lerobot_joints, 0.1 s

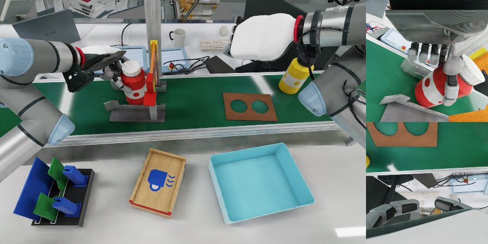R joints 72 -58 93 -21 -235 25, 717 -217 402, 48 -11 -87, 8 99 -8, 21, tips -26 101 205, -24 139 209, -33 93 138, -54 91 136, -77 93 132. L joints -56 -128 -89 -138 255 -128, 724 147 280, -22 -69 -69, 97 -10 -21, 83, tips 5 76 206, 5 180 205, 21 107 130, 41 110 127, 63 116 119. Camera 182 11 825, 56 -6 -83, -4 -100 5
{"right_j1.pos": 72.0, "right_j2.pos": -57.5, "right_j3.pos": 92.8, "right_j4.pos": -20.9, "right_j5.pos": -235.0, "right_j6.pos": 24.7, "right_grip.pos": 20, "right_thumb_x.pos": -26.1, "right_thumb_y.pos": 100.7, "right_thumb_z.pos": 205.1, "right_index_x.pos": -24.0, "right_index_y.pos": 139.5, "right_index_z.pos": 208.8, "right_middle_x.pos": -33.3, "right_middle_y.pos": 93.0, "right_middle_z.pos": 137.8, "right_ring_x.pos": -54.1, "right_ring_y.pos": 90.8, "right_ring_z.pos": 136.1, "right_little_x.pos": -76.9, "right_little_y.pos": 93.2, "right_little_z.pos": 131.9, "left_j1.pos": -55.9, "left_j2.pos": -127.5, "left_j3.pos": -89.4, "left_j4.pos": -137.7, "left_j5.pos": 255.1, "left_j6.pos": -128.2, "left_grip.pos": 78, "left_thumb_x.pos": 5.1, "left_thumb_y.pos": 76.3, "left_thumb_z.pos": 205.8, "left_index_x.pos": 5.0, "left_index_y.pos": 180.4, "left_index_z.pos": 204.5, "left_middle_x.pos": 20.7, "left_middle_y.pos": 106.6, "left_middle_z.pos": 130.4, "left_ring_x.pos": 41.3, "left_ring_y.pos": 109.5, "left_ring_z.pos": 126.7, "left_little_x.pos": 62.7, "left_little_y.pos": 115.6, "left_little_z.pos": 119.1}

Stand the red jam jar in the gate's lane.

{"right_j1.pos": 72.0, "right_j2.pos": -57.5, "right_j3.pos": 92.8, "right_j4.pos": -20.9, "right_j5.pos": -235.0, "right_j6.pos": 24.7, "right_grip.pos": 25, "right_thumb_x.pos": -26.1, "right_thumb_y.pos": 101.1, "right_thumb_z.pos": 204.9, "right_index_x.pos": -24.0, "right_index_y.pos": 139.4, "right_index_z.pos": 208.7, "right_middle_x.pos": -33.3, "right_middle_y.pos": 93.0, "right_middle_z.pos": 137.9, "right_ring_x.pos": -54.1, "right_ring_y.pos": 90.8, "right_ring_z.pos": 136.3, "right_little_x.pos": -76.9, "right_little_y.pos": 93.2, "right_little_z.pos": 131.8, "left_j1.pos": -55.4, "left_j2.pos": -127.2, "left_j3.pos": -88.7, "left_j4.pos": -138.6, "left_j5.pos": 255.6, "left_j6.pos": -128.4, "left_grip.pos": 33, "left_thumb_x.pos": 5.1, "left_thumb_y.pos": 76.0, "left_thumb_z.pos": 205.9, "left_index_x.pos": 5.0, "left_index_y.pos": 180.2, "left_index_z.pos": 204.5, "left_middle_x.pos": 20.7, "left_middle_y.pos": 106.6, "left_middle_z.pos": 130.2, "left_ring_x.pos": 41.2, "left_ring_y.pos": 109.5, "left_ring_z.pos": 126.6, "left_little_x.pos": 62.6, "left_little_y.pos": 115.6, "left_little_z.pos": 118.9}
